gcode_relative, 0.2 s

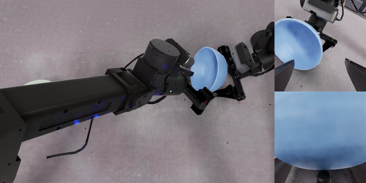R 457 -194 13, -9 78 -62, 99 10 -2, 89. L 385 -141 109, 32 -81 -49, -83 -49 27, 89. Camera 79 4 604, 49 3 -87, 5 -100 0

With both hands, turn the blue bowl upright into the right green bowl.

T1 G91 G1 X0.0 Y0.0 Z0.0 A0.0 B0.0 C0.0 S88.3
T2 G91 G1 X4.5 Y-10.5 Z-4.9 A1.2 B-0.9 C0.5 S48.7
